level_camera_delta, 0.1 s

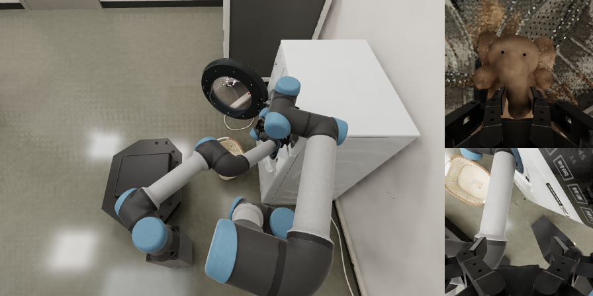R 195 756 501, -1 100 -4, 80 -2 -60, 85. L 467 1131 751, 79 51 -34, -37 -5 -93, 32. Camera 1503, -1 85 53, 100 1 0

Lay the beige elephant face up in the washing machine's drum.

R500500500 L496496505496494505468
